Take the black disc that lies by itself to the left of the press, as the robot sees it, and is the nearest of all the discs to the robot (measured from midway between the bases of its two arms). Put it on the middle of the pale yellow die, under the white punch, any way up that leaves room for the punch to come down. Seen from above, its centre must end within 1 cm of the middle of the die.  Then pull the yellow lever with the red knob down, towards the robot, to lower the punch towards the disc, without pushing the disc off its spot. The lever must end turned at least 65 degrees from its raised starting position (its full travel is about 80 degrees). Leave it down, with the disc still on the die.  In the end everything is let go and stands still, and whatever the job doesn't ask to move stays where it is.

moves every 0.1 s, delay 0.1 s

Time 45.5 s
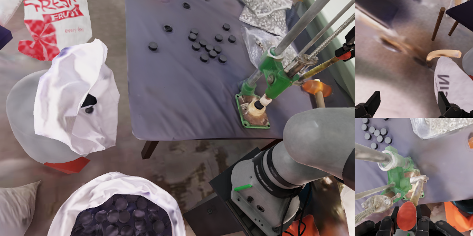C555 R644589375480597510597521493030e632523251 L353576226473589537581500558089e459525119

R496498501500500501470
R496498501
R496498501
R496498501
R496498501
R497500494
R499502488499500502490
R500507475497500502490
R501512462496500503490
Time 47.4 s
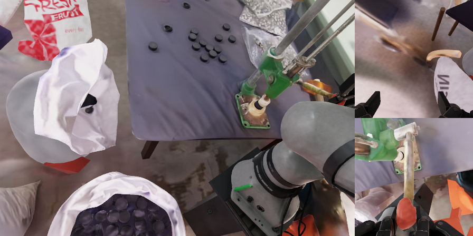C555 R647610346474596500596526489030e620538235 L353576226473589537581500558089e459525119

R502563483494499501490e499483510
R501560489495500501490e505476516
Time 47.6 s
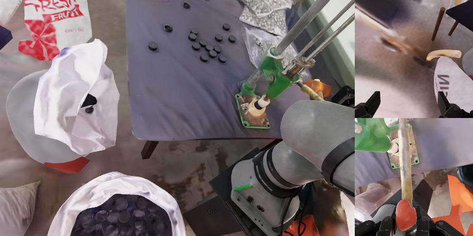C555 R647618342473596497596526489030e619538235 L353576226473589537581500558089e459525119

R501550495496500501490
R501540499497500501490
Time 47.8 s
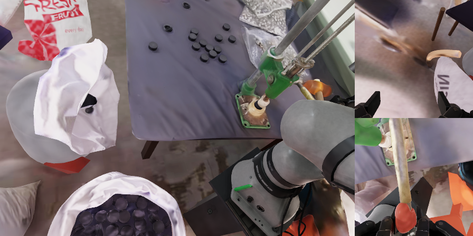C555 R647625340472596494596527489030e620537236 L353576226473589537581500558089e459525119

R501527501
R501518502
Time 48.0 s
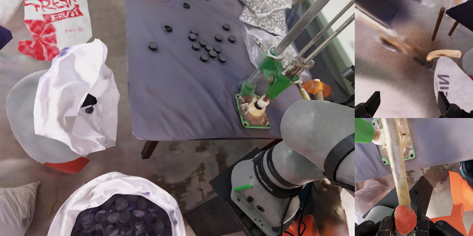C555 R647630339472596493596527489030e621535237 L353576226473589537581500558089e459525119

R501512503499501500525
R501509503500501500525
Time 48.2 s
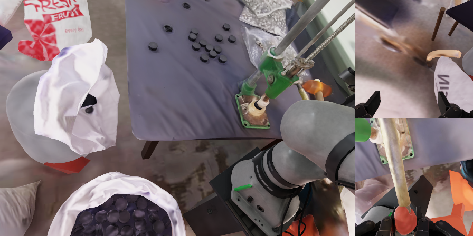C555 R647632339472596492596527489031e622533239 L353576226473589537581500558089e459525119

R501508503500501500525
R502506500499501500519
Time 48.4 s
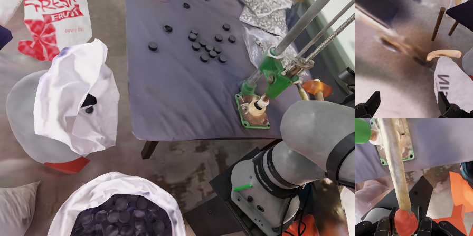C555 R647632340472596493595527489041e622532239 L353576226473589537581500558089e459525119

R504505497498501500510
R505504495
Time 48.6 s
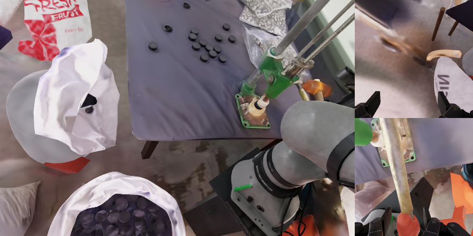C555 R646633341472596494595528489054e623532239 L353576226473589537581500558089e459525119

R505504495e499495504
R505504495
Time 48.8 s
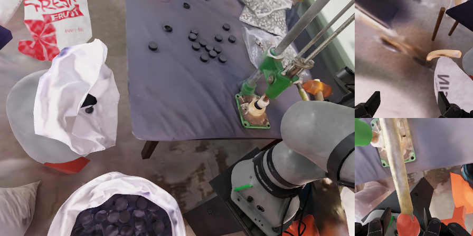C555 R646633341472596493595528489056e623532239 L353576226473589537581500558089e459525119

R505504495
R506503495
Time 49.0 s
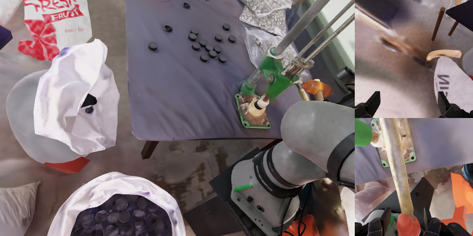C555 R646633341471596493595528488056e623532239 L353576226473589537581500558089e459525119

R506503495
R507503495
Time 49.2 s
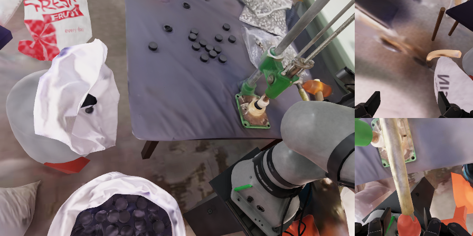C555 R646633341471595493595528488056e623532239 L353576226473589537581500558089e459525119

R507503495
R510491496
R514480497
R517466498
R517454498
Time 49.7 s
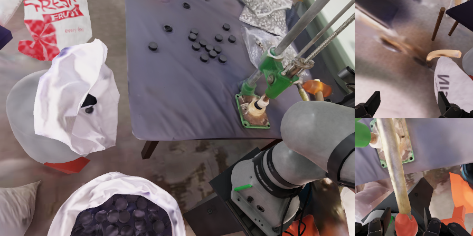C555 R648632341472596494595527488056e623532239 L353576226473589537581500558089e459525119

R514453498
R511458498
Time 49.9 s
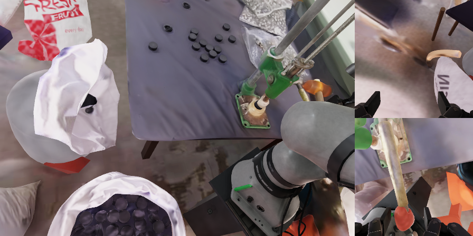C555 R650626342473596493596526487056e623532239 L353576226473589537581500558089e459525119

R505471496
R501481495e501503498
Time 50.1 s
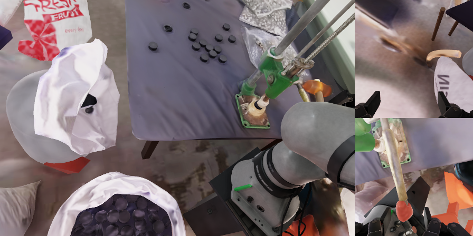C555 R652621343473596494596526487056e624533239 L353576226473589537581500558089e459525119

R498488494
R497491494
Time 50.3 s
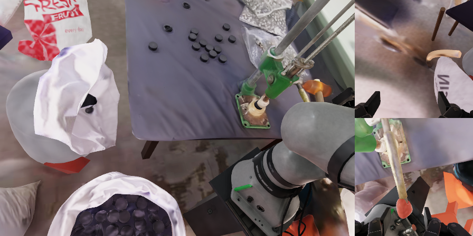C555 R653619343473596493596526487056e624533239 L353576226473589537581500558089e459525119

R498492495
R498492495
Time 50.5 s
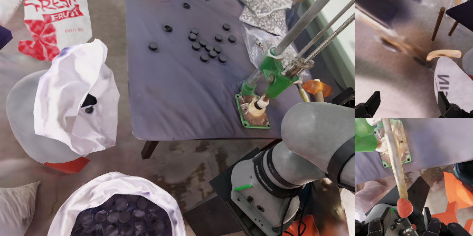C555 R653619343473596493596526488056e624533239 L353576226473589537581500558089e459525119

R499493496
R499493496
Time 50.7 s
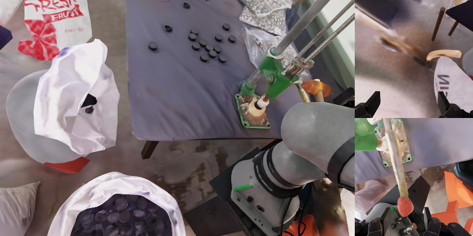C555 R653619342473596493596526487056e624533239 L353576226473589537581500558089e459525119

R499494496
R498494497
